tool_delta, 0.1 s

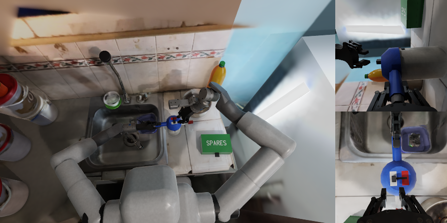R 48 877 389, -50 86 -7, -13 0 99, 24. L -66 958 389, 99 0 12, 0 100 0, 24. Camera 1238, -2 89 45, 100 2 0

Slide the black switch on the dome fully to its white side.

R501501498499500500502 L500500500500500500521
